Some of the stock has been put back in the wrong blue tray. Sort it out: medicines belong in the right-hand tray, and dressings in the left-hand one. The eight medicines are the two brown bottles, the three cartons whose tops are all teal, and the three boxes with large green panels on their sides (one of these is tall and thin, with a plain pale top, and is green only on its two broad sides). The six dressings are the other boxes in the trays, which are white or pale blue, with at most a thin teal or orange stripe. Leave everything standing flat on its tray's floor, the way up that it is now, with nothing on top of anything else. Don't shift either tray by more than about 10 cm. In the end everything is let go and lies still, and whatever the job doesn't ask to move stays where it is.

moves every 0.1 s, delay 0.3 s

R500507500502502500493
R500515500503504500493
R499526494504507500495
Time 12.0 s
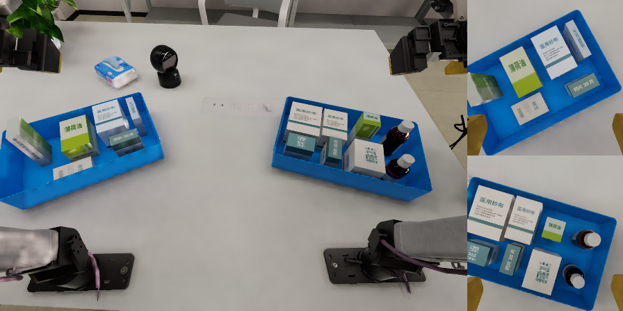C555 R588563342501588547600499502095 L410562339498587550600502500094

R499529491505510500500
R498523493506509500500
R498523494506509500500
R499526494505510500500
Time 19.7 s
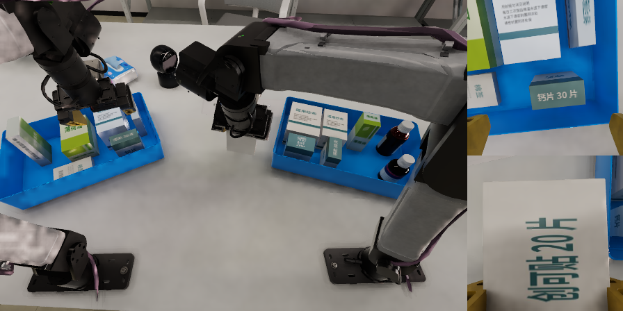C555 R506599338510589544597500477064 L427598345490596525594500535090

R480514507503501499490 L502515501498494501500
R485510507503501499490 L502512501498495501500
R487510507503501499490 L502512500498496501500
R489510506503501498490 L500512498498496501500
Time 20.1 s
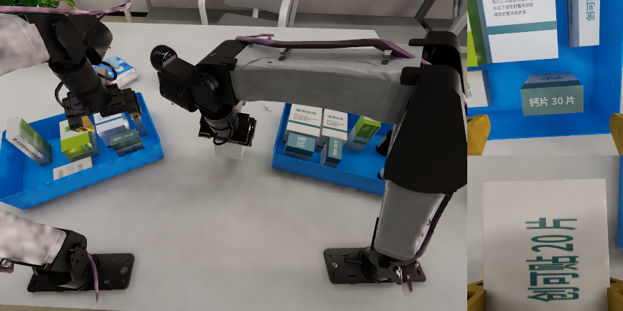C555 R499606339510590543597500477064 L429603346490597523592500540090

R491508505503500498490 L499511498498497501500
R494504505503500498490 L499508498498497501500
R496503504503500497490 L499508498498498502500
R498504504502501497490 L499508496498498502500
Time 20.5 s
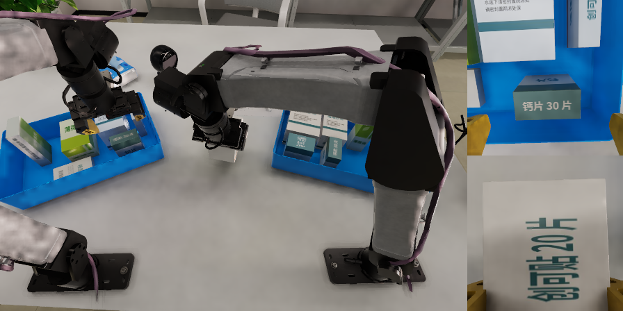C555 R495610340510590543597500477064 L430606347490597522591500542090

R499507503502501496490 L499509495497498502500
R500508503502500496490 L498509495497498502500
R500506503502500496490 L498508496497498502500
R502504502502500496490 L498507496498499502500
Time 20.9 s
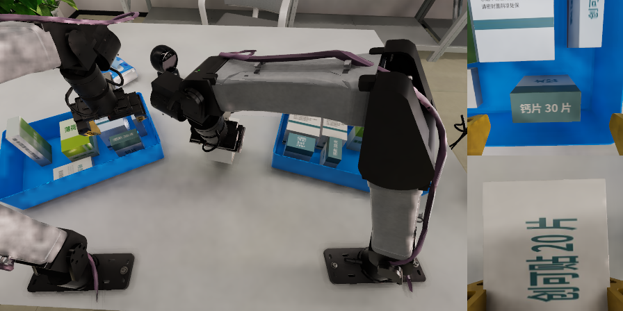C555 R493612340510589544597501477064 L430607347490597521590500543090

R503504502502500495490 L498505496
R503503502502500495490 L498504496
R504503502501500495490 L498503496
R504503502501500495490 L498503497
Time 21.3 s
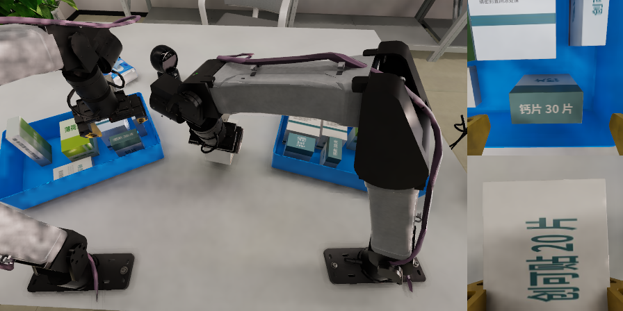C555 R492613340509589544597501477064 L430608346490597520590500544090

R504502502501500496490 L498503496
R504502502501500496490 L498503496
R504502502501500496490 L498503496
R504502502501500496490 L498503496
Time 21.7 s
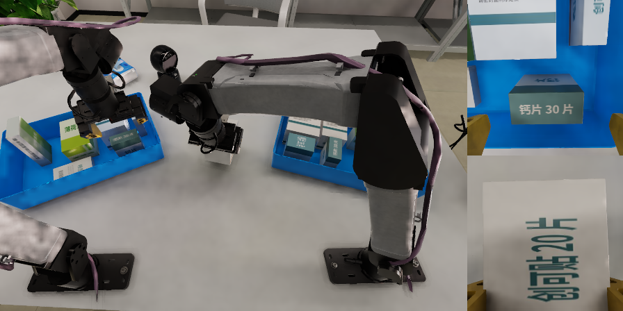C555 R492614340510589544597501477064 L430608346489597520590501544090

R504502501501500496490 L498503497
R504502501501500496490 L498502497
R503501501501500496490 L498501498
R503500501501500497490 L498501498
R503500500501500497490 L498501498
R503499500 L499501498
R502499500 L499501498
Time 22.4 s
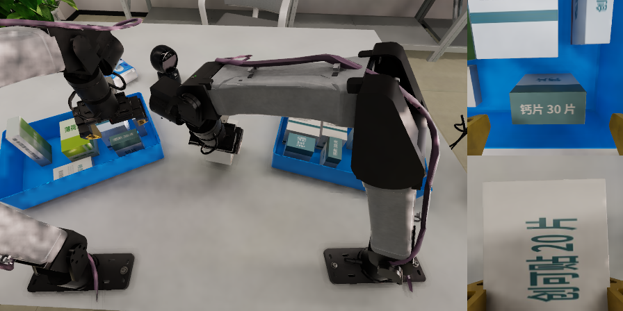C555 R492614341511589545597500477064 L430609346489597520590501544090

R502499500 L499501498
R502499500 L499501498
R502499500
R502499499
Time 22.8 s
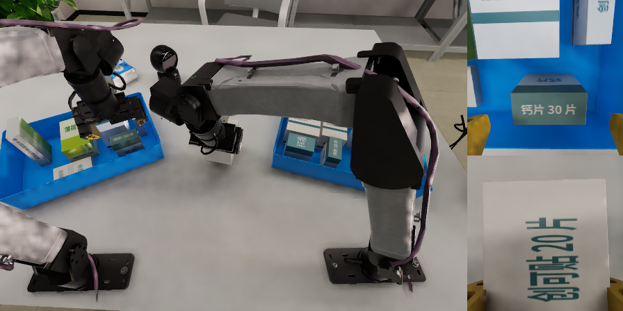C555 R493614341511589545597499477064 L430609346488597520590502544090

R502499499
R501498500
R501498500
R501498500
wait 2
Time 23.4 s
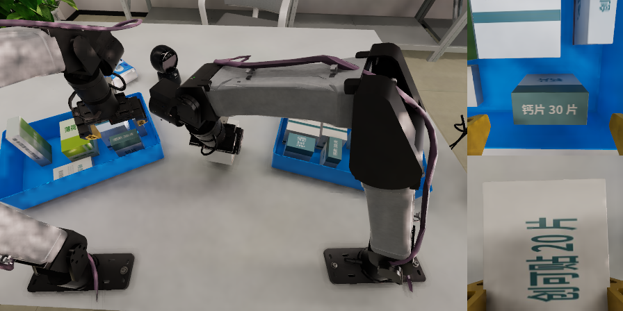C555 R493615341512588545597498477064 L429609346488597520590502544090

hold
hold
hold
hold
hold
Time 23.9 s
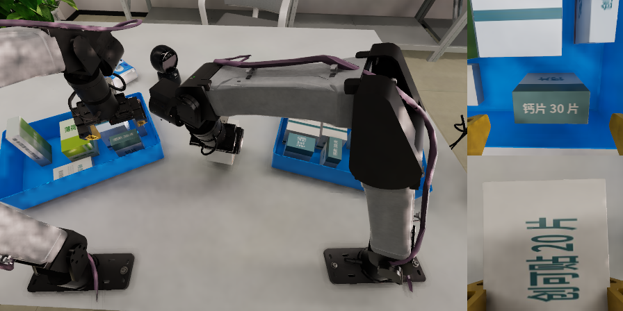C555 R493614341513588545597498477064 L429609345488597519590503544090

hold
R497507502501500502490 L501509506503500499500
R494514503502500504490 L502519512507500499500
R495519502502500503490 L502527511508500499500
R499523500 L502529512508500499500
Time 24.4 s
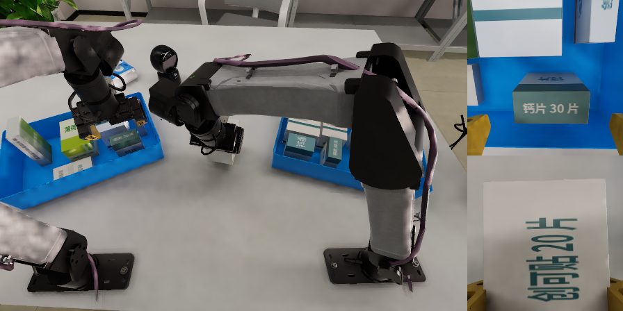C555 R493614341513588545597497477064 L429609345488597519590503544090

R501520499 L502520510507500499500
R502517499501501501490 L502513509506500499500
R502511499 L502505508505500499500
R501507500501500500490 L502501506503500500500
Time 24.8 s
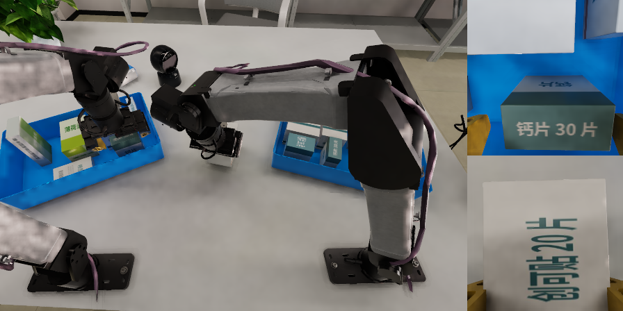C555 R493618341512588546597499477064 L429619344488597520590502544090

R501505500501500500527 L502498506503500500460
R501505500500500500527 L501498505502500500460
R501505499500500500524 L501498505502500500460
R501505499 L501498505502500499460
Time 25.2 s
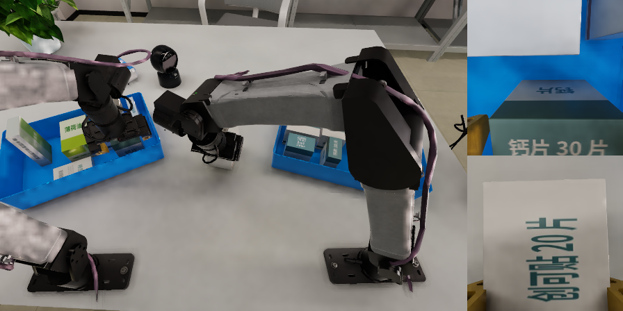C555 R493620341512588547597499476065 L429622344488597521590501544080

R501505499 L501498505502500500460
R501505499 L501498505502500500460
R501505499 L501498505
R501505499 L501498505
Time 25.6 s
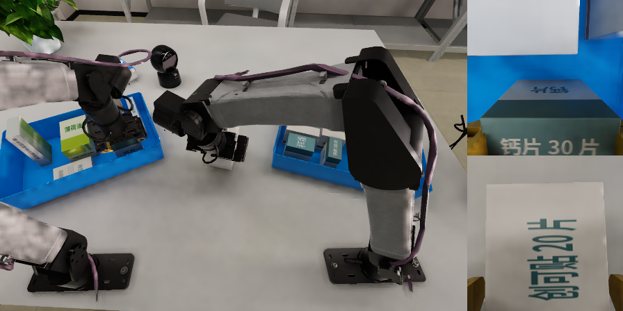C555 R493620341512587547597499476090 L429622344488597522590502544064

R505497496498500498500 L500489500500500500490
R509487494497500496500 L499481494497500500490
R510469495497500496500 L498463492496500500490
R507451496498500498500 L499447492497500500490
R515451503497500501500 L503441493499501500490
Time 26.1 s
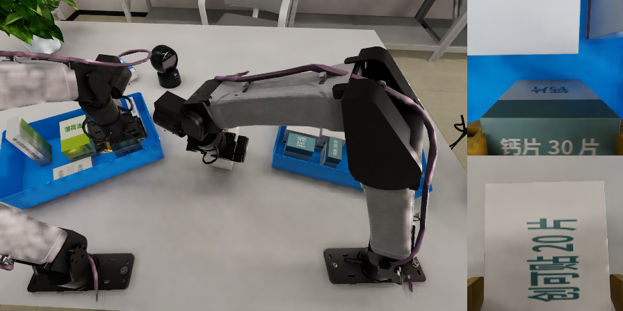C555 R493621341513587547597499476090 L429622344487597521590502545064

R526459507496501503500 L507443490
R534469508494500503500 L509452487499502500490
R540478511492500504460 L520468483500504500490
R543488510490499503460 L529479480501506500490
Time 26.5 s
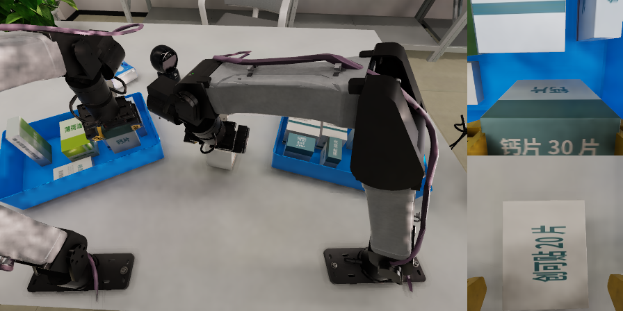C555 R494611341514587547597498476090 L430608344487597520590503544064

R540494507490498503460 L535486481503506499490
R538496507490497504460 L536488481503505499490
R537495507490497505465 L534490481503504499490
R536494507490496506485 L534492480502504499490
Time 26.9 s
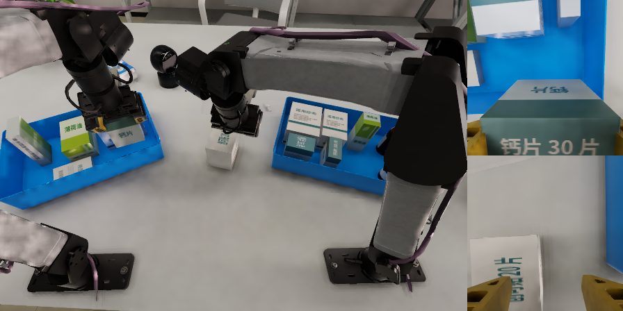C555 R507606346514590541596498472047 L438600341488597520593503538064

R537493508490496506500 L534495480502504499490
R537494506490496506500 L534497480502504499490
R536495505491496506500 L534499481503504499490
R536495504490496506500 L534503481502503499490
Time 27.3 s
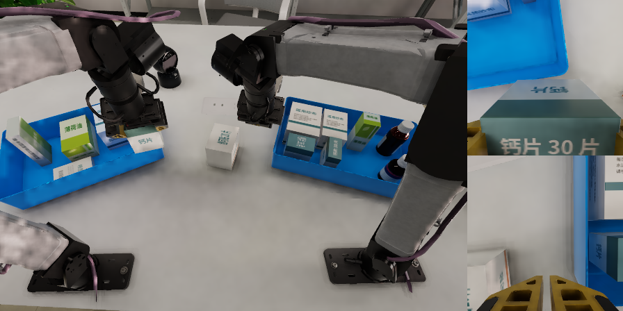C555 R521606350514594532595495470005 L451599335491597522596503529064

R536495504490496506500 L534508483502503499490
R536495504490496506500 L534512484501503500490
R537494502490495506500 L535514484501503500490
R536493502490495506500 L535514484501503500490
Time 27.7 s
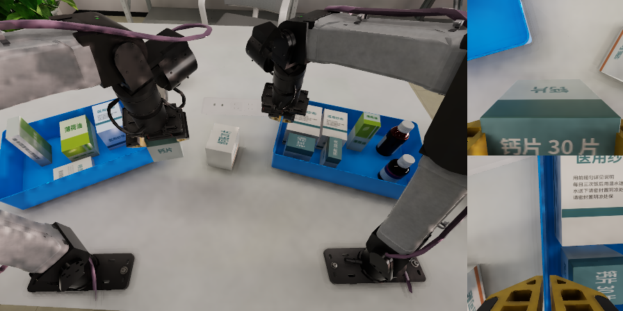C555 R534607354513596524595495469005 L464599328494597525598501521064

R536493502490495507500 L535513484501504499490
R534492504490496507500 L535513484501504499490
R532493506491496507500 L535512485501504499490
R528496506491495507500 L534510486502503499490
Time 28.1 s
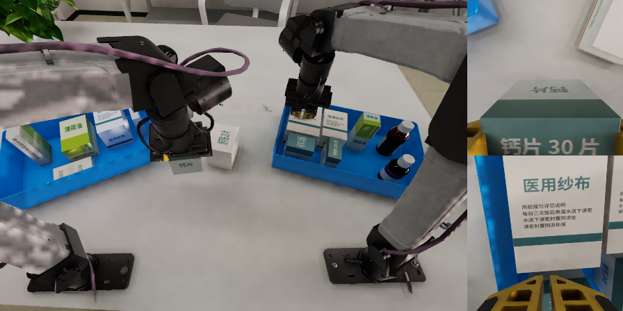C555 R548608357511598515595494468005 L476604321495597525599502513064

R519499502492495506500 L527505492502502499490
R515500502493495506500 L524502496502501498490
R512499503495496506500 L520501498502501497490
R511499505496497506500 L518502498502501498490
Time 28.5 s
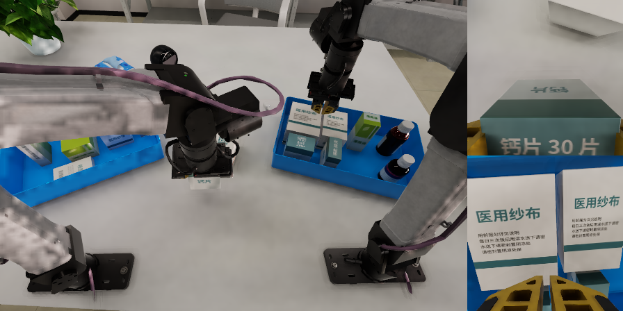C555 R561607360508599508594495467005 L487610314495597524600504506064

R510499504497497506500 L516502497
R507498503497497506500 L515501498502501498490
R503498502497497506500 L511499500
R502499502498498505500 L509499501502500499490
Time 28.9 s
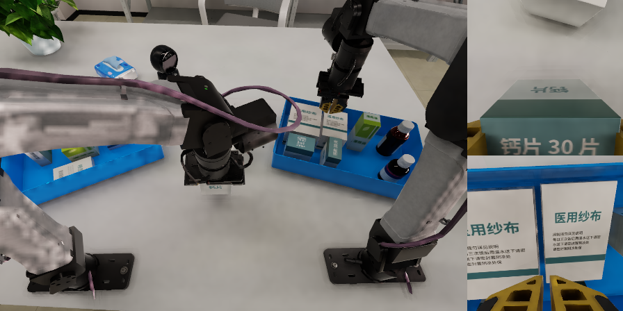C555 R566608362506600503595495469005 L492612312496597525600503504064

R501501501498498505500 L507501501
R502502501498499505500 L506503500501501500490
R502504502498499505500 L505504500
R501503502499499505500 L504503500
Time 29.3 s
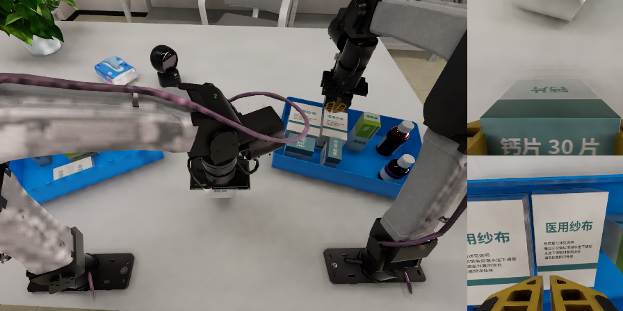C555 R569609363505600502595496470005 L495614311497597525600503503064

R499501502500499505500 L502502500
R498499501500499505500 L500502500
R497499501500499505500 L499502500
R497499500500499505500 L498502500
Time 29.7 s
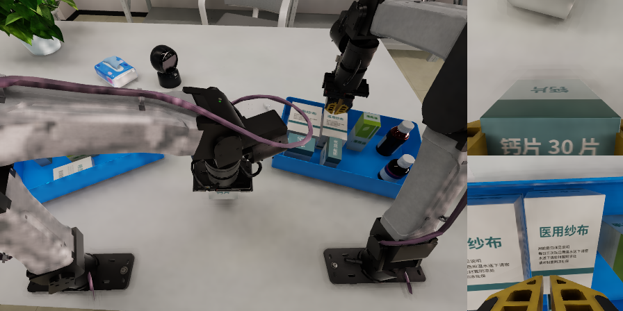C555 R570610364505600500595495470005 L496614310498597526600502502064

R498499500500499505500 L498502501
R498499501500499505500 L498502501
R498499500500499505500 L498502500
R497499500500499504500 L498502500
R497499500500499504500 L498501500
R497499500500499504500 L498501500
R497499500500499504500 L498501500
R497499500500499504500 L498501500
R498499500500499504500 L498501500
R499499500500499503500 L498501500
R499499500
hold
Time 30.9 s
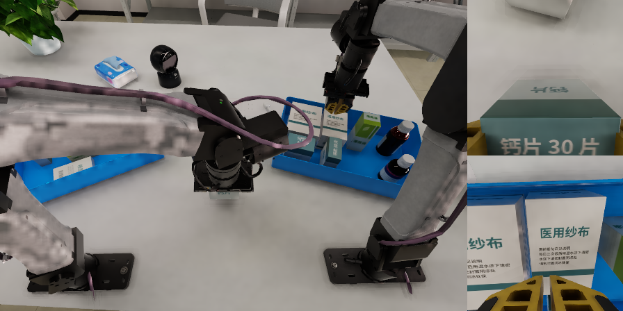C555 R570610364504600500596496471005 L497615310498597526600502502064

hold
hold
R499507503501500502500 L503506502500500499490
R499515505503500502500 L506512503501500497490
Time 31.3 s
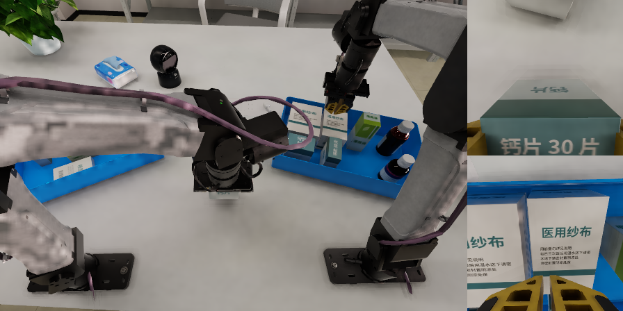C555 R570610364502600500596498471005 L496615311497596526600502502064

R499523504502501502500 L505516502501500497490
R500525502 L504517502502500496490
R500518503 L503513502501500497490
R500515502 L503510501501500497490
R500511501 L504505501
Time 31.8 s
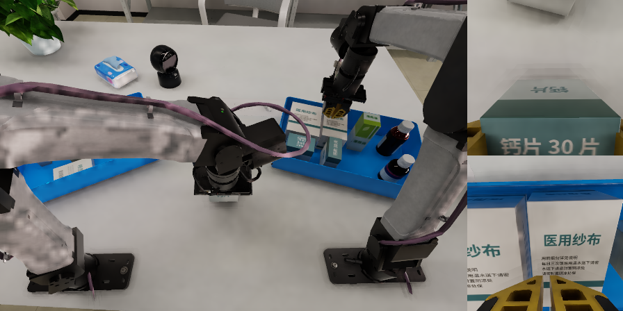C555 R569615364501600500596499471005 L496619310497597526600502502064

R500509500 L502504501
R502506498500501500500 L501503500
R504505496 L501503500
R508505494498501501500 L501503500500500499527
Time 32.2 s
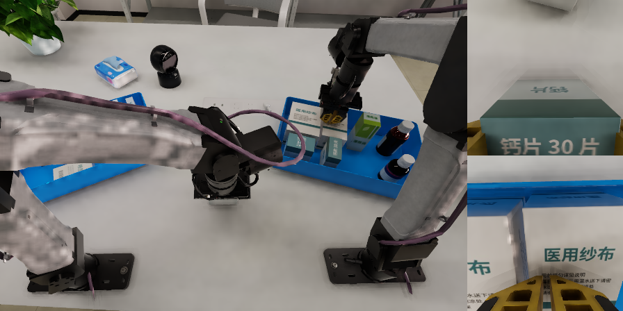C555 R569619364500600501596500471005 L496622310498596526600502502064

R511505492497500501500 L501503501500500500527
R514505492496500500500 L501503500500500500523
R517505491496500499500
R519505490495501498500
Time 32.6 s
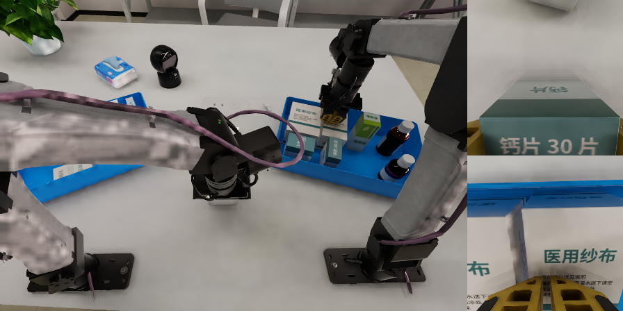C555 R569620364498600502596502471005 L495623310498596527600501502078

R519504489495501497500
R517503489495500496500 L497490498499500501500
R514502489495500496500 L492481496498500504500
R512501488494500496500 L492466497498500503500
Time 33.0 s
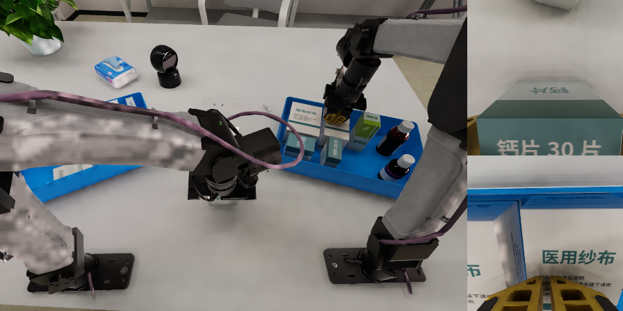C555 R572619364495600502595505471005 L496623310498596527600501502089

R512499488494501496500 L494453498
R511499487494501496500 L495453498499500501500
R510492487494501496500 L495458510497502500500
R508485486493500496500 L496464523495505499500
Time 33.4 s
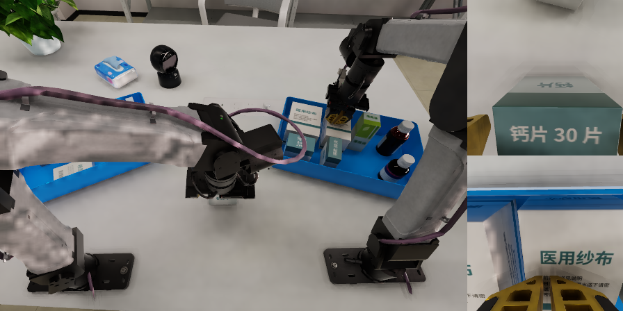C555 R573619363495600501596505471005 L495620310495597526600504502089

R507481486493500497500 L498469530493507498500
R499475491496500496540 L498481535490509499500
R491472495498500495540 L500493534487512501500
R487470498499500494540 L500499532486514501500
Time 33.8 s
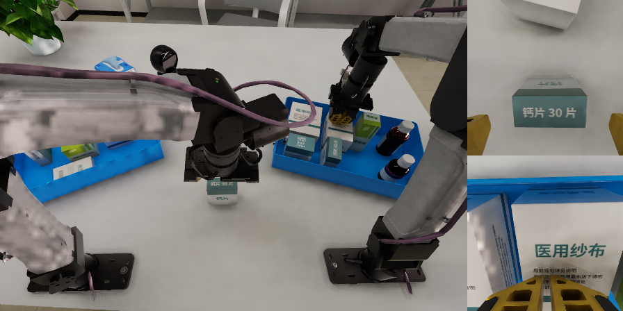C555 R574618361496600497596503471005 L495607315497597526600503502089

R475476502501500493540 L500499533486515501500
R466484504501501492540 L500497532486515500500
R464492505501502491523 L500495530486515500500
R476497503500503493508 L499496516489512500500
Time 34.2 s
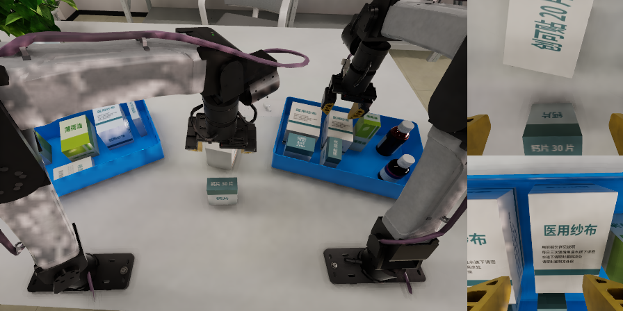C555 R572610362499600498596501472062 L495605329497598518600504497089

R484499503501505493500 L499498511490511499500
R488500503501505493500 L500498509491510499500
R488500505502504493500 L504498514493509498500
R485500504502503494500 L503500514493507498500
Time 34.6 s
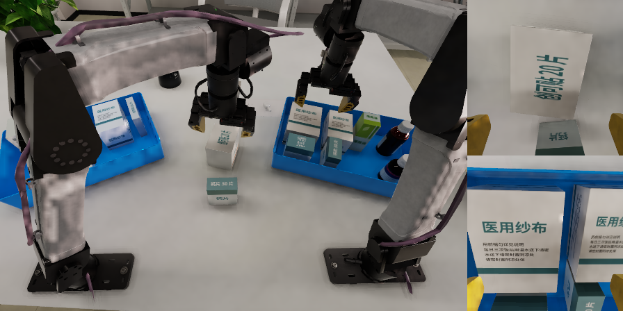C555 R560607364503600501597497475093 L495606341497600509599505487089

R489500503501503495500 L500499509494506498500
R493500503501503496500 L500499505495505497500
R497501502501503496500 L501500503496504497500
R497502501501502496500 L503500504497503496500
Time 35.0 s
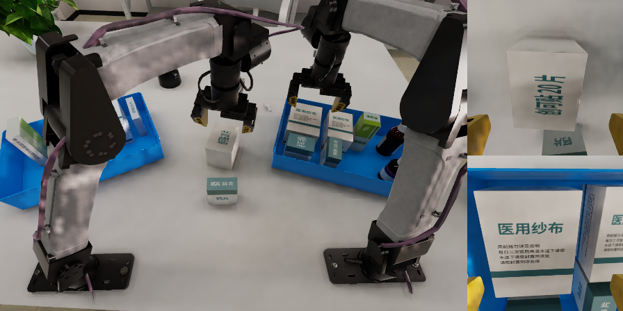C555 R555608366507600502596494473093 L496607346497600505598504481089

R496503501501502496500 L505502506498503496500
R496505501500502496500 L505502507498502496500
R496506502500502496500 L506501508499502495500
R498504502501501497500 L506499506499502495500
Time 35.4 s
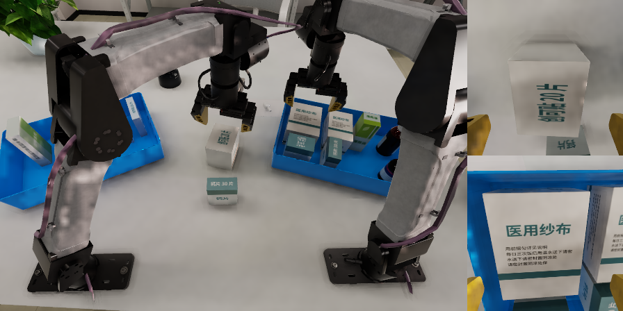C555 R554608366509600503596493472093 L496608348497600503597504478089

R499502502501501497500 L505497504499502495500
R499500502502501497500 L505497503499502496500
R500500501501501497500 L505497503499501496500
R500500501501501497500 L504496503499501496500
